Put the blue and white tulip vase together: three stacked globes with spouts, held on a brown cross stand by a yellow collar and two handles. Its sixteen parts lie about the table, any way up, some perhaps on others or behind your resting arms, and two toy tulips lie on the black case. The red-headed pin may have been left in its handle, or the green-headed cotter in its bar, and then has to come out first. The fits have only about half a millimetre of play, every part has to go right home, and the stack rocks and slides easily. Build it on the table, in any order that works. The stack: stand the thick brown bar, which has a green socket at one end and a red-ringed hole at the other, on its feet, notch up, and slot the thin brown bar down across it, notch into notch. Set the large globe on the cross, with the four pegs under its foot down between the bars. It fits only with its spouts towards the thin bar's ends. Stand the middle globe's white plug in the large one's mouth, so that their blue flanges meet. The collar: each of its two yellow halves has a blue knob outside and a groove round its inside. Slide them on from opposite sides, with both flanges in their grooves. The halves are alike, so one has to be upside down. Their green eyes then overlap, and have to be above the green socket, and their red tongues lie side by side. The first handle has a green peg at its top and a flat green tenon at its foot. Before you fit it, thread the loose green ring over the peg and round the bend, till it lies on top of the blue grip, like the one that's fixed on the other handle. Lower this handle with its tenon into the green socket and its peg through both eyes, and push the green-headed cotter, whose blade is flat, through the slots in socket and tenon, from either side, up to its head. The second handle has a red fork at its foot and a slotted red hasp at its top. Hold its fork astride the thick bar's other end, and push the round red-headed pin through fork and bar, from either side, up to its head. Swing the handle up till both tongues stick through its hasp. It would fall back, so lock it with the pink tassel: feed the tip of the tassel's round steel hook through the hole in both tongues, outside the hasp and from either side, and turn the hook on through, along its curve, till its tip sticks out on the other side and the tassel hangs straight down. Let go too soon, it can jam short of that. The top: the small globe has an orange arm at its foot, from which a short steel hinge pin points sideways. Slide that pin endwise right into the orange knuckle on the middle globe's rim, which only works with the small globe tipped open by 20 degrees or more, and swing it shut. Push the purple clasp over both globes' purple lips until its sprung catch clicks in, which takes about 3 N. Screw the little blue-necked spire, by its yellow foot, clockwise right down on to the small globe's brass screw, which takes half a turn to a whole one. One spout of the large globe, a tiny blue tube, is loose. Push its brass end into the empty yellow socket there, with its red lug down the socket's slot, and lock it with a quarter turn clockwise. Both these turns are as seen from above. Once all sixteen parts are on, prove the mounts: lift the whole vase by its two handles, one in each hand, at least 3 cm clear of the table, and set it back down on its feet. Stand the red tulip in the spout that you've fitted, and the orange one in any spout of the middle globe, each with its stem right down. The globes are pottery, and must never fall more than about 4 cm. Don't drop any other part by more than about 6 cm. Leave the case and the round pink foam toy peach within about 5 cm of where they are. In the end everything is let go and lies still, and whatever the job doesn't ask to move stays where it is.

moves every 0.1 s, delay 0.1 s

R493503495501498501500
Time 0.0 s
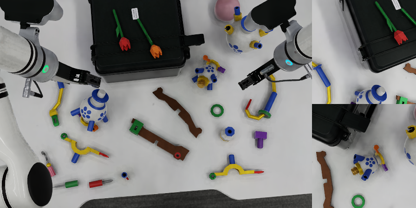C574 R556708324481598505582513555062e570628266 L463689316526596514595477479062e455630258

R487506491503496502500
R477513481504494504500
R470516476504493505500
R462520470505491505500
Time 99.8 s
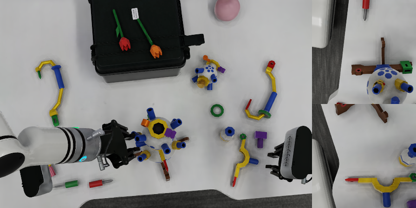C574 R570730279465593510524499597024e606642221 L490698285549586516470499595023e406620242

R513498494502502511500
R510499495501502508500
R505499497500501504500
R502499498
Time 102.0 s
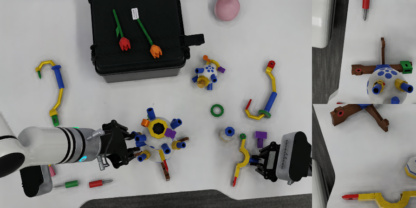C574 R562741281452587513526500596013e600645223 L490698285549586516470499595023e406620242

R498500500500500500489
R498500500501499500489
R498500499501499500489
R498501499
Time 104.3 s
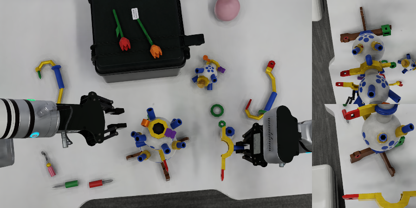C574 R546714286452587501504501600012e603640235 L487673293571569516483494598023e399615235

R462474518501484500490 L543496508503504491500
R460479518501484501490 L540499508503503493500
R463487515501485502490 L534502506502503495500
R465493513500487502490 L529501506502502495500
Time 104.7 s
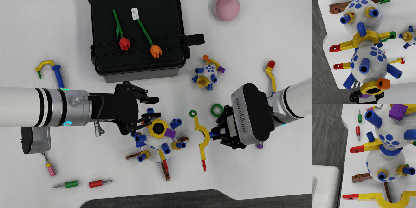C574 R531706292452587491482500598012e595635251 L503671297579560515487491599023e407622241

R468497508500491501490 L522502504502501496500
R469497505500493501490 L517502503
R475497500500496501490 L509501502
R480497498 L503500501e505505500
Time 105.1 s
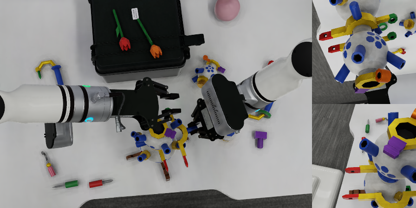C574 R520705294453587485470500595012e585632260 L511672299582556515488490599023e412626243

R489498499 Le503505499
R495498501
R499498501
R499499501
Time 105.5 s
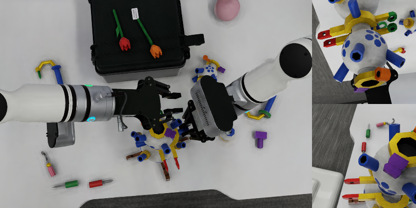C574 R516705293452587485469500595013e583632260 L511672299582556515489490599023e413627243

R499499501
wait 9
R500500501500500501490
hold
hold
hold
hold
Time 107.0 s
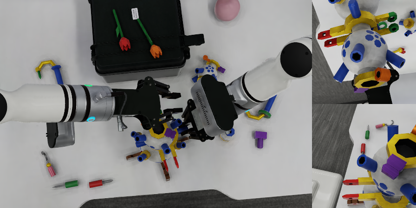C574 R516705293451586485469499595013e583632260 L511672299582556515488490599023e413627243

hold
R501500500500500501490
hold
R499500499
R497500499
R496500499
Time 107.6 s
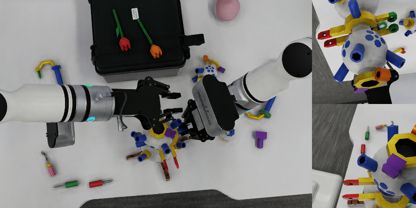C574 R516705293451586485470499595013e583632260 L511672299582556515488490599023e413627243

R495500498
R494500498
R494500498
R494500498
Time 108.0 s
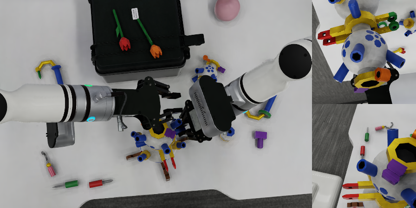C574 R514705293451586485470499595013e582633260 L511672299582556515488490599023e413627243

R494500497
R493500497
R493500498
R495500499
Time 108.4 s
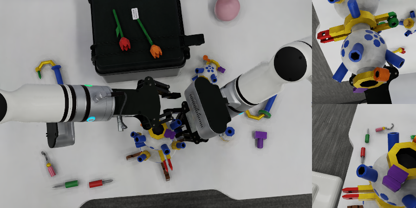C574 R512705292451586485470499595013e582633260 L511672299582556515488490599023e413627243

R497500499
hold
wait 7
R500500500500500500514 L496500502504501502500
R500500500500500500512 L491500503508501504500
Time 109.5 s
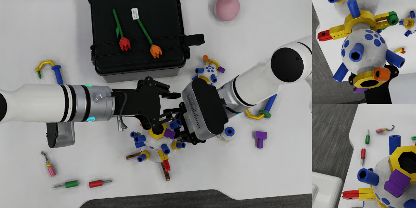C574 R511705292451586485469499595013e581633260 L511672299581556516489489599023e412627243

R500500500500500500510 L484500506512502507500
L479501506514502509500
R504494501 L475502508518503512500
R507489502 L472503508520503514500
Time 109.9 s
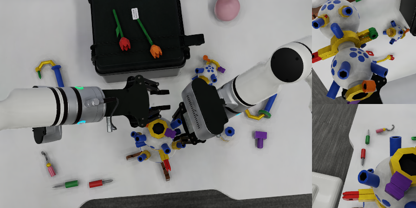C574 R511704292451586485469499595024e581633260 L504672301575562524494471595023e408624241

R512483504 L471505509520504515500
R514481504 L470508509519505516500
R510488503 L471511509518505517500
R505496502 L472513509517505517500e495502490
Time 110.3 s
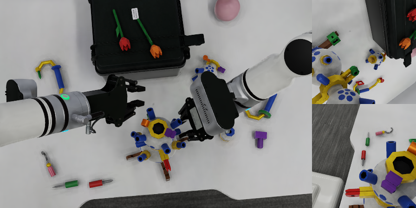C574 R515698293450585485469499595024e584631261 L493675304562569537510447584023e403620237

R502499501 L472517508516506517500e498507489
L473520507515505518500
R502500501 L474522506514506518500
R502500501 L475522506513507518500
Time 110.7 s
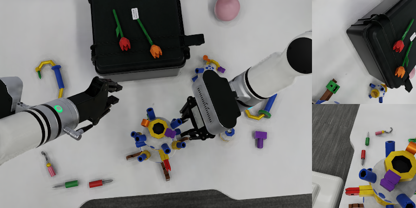C574 R515698293451586485469499595024e584631261 L481682307546574549532435569023e402622233

L474524507512506519500
L475525506511506519500
L476527506510506519500
L475529506510506519500e509519488
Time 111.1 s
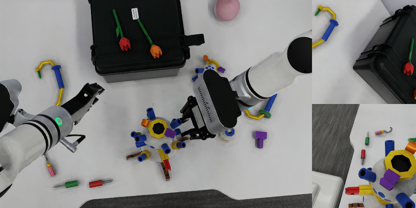C574 R515698293451586485469499595024e584631261 L470692310529576558556437555023e403626230

L477531505508506519500e512521487
L477533505507505518500
L479535505507505518500
L479537505506505518500
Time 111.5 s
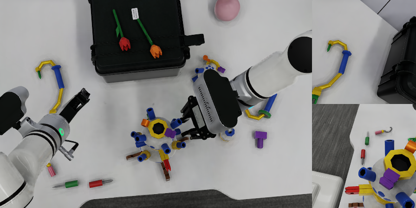C574 R515698293451586485469499595024e584631261 L459705313512575565576451543023e408633227

L482537504504505517500
L482536505504505516500
L485533504504505515500
L487529503503504514500e521516494
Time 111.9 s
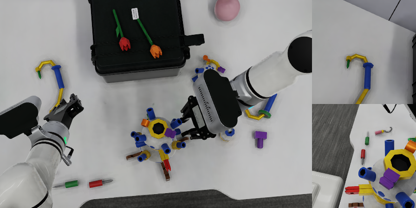C574 R515698293451586485469499595024e584631261 L449720315497573568588470536023e415640225

L491524503502503511500
L492521503501503509500
L494516503501503507500
L497511503501502506500
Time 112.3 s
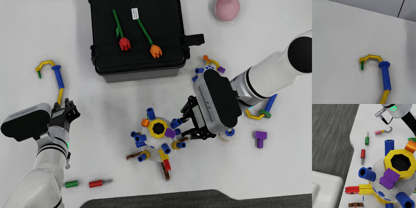C574 R515698293451586485469499595024e584631261 L444730315488570570593484532023e422645224

L501505502501501503500
L503501501
hold
hold
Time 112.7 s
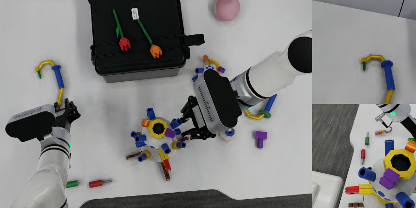C574 R515698293451586485469499595024e584631261 L443732316486569571594487531023e424646225

hold
L500502507
L498503514
L496503522
L496504525
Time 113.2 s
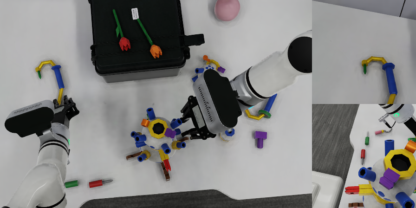C574 R515698293451586485469499595024e584631261 L442733319486569571594488531023e425645227

L497506524
L499508522
L500509518
L501508515
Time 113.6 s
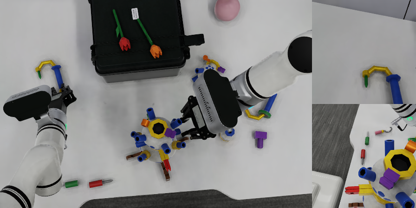C574 R515698293451586485469499595024e584631261 L439737328486570570594487532023e430645234

L502507511
L503505509
L503502506
L503500503
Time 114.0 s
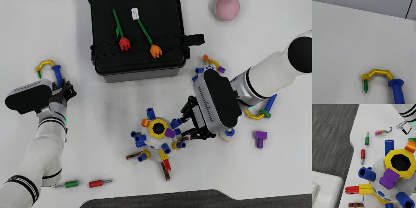C574 R515698293451586485469499595024e584631261 L439740332486569571594487531023e435644238

L501499501500500499477
L501499501500500499477
L500500501500500500487
L499500501500500500487
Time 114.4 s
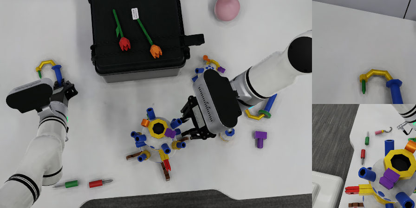C574 R515698293451586485469499595024e584631261 L439740332487570571594487531014e436644238

L500499501500500500487
hold
hold
hold
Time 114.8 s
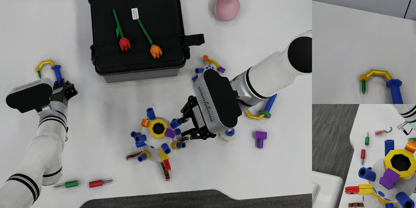C574 R515698293451586485469499595024e585631261 L439740332486570570594487531014e435644238

hold
R504497503500504499500 L500490500
R508494507499508499500 L501480500500500499490
R514490512500512499500 L502472499500496494490
R518488515500516498500 L503468497500493491490
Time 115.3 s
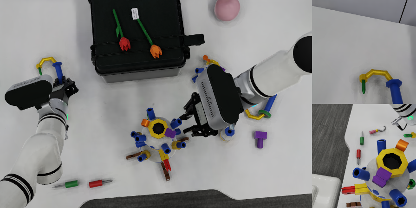C574 R517696295450586488478500597024e586631260 L441734333488570571594485531014e430643237

R519484518500519499500 L509464496499492487490
R519480519500522500500 L511462495498490484490
R515476518499523501500 L513462496498489483490
R511474516499523502500 L514463495498489483490e488496494
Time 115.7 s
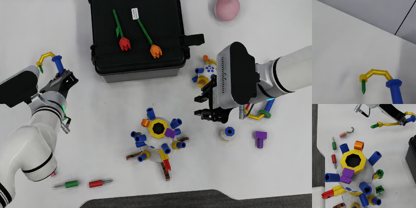C574 R523688303449586502508502600024e592631258 L446719331494572569585467542014e420639236

R505473515498521505505 L515463495497488482490e492498495
R501472513498520507505 L515463495496488482490
R496474510497518507500 L516465495496488482490
R493476507497515507500 L517465496496488482490
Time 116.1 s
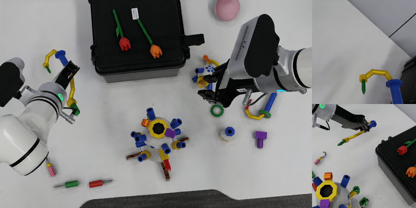C574 R524677309445582516539508592028e595631256 L453704329502575566565449557014e417637235

R492479504498512506500 L519469495495487482490
R490482502498509506500 L520471496495487481490e509505503
R492487501498507504500 L522476495494487481490e513507502
R493489501498506503500 L523479494493485480490
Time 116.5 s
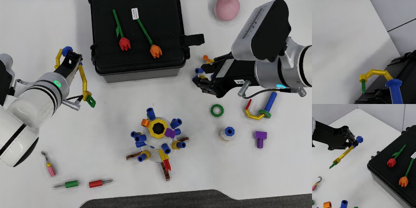C574 R522668311442578522553516583028e595631256 L460691328510578562537439570014e418637236

R495494500500502502500 L524481494493485480490
R497498500e495504499 L524482494492486480490
L523485494491486481490
R498501499 L524486494491485481490
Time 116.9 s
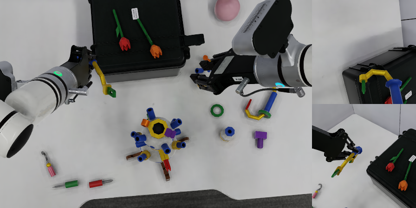C574 R521666312441577524556517581028e594632256 L469684325520579557502441581014e424639239

R498500499 L525488494490485481490
L525490494489485481490
L524494494489485482490
L524497493488485482490
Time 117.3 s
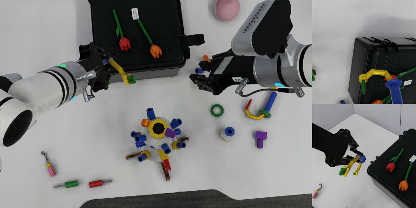C574 R520666312441577524556517581028e593632256 L479680323530580552468457584014e431641242

L524501493487485482490
L524504494487485483490
L525508494486485484490
L524511494486485484490e508502500
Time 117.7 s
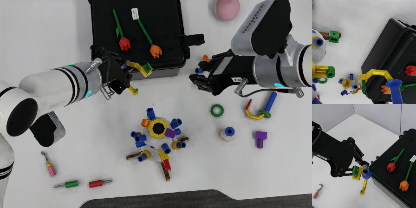C574 R520666312441577524556518581028e593632256 L488681321539580546441484579014e437643242

L523514494486485485490e504502499
L521517494486486486490
L519517495486488487490
L518516495487489488490
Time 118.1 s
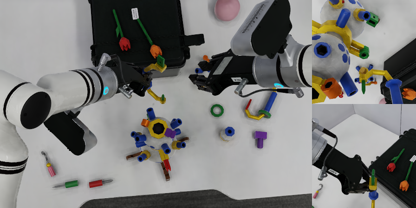C574 R520666312441577524556518581028e593632256 L497687319548579539425514564014e441644242

L515512497490490491490e498499501
L515510497492492493490e493498502
L508508499494495495490
L506506499495495496490
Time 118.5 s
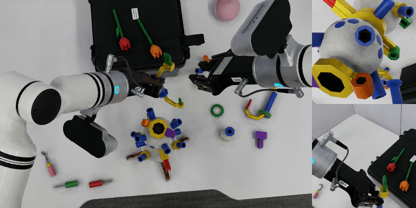C574 R520666312441577524556518581028e593632256 L503692317553578534420532551014e442644241

L504502500497497497490
L502500500e495498502
Le494498502
hold
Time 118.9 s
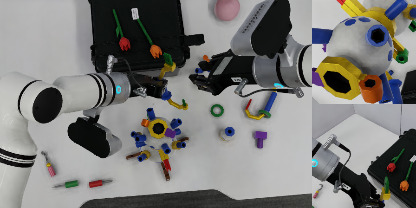C574 R520666312441577524556517581028e593632256 L504694317554577533420536547014e442644242

hold
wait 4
R494503503
R489505507
R482507511
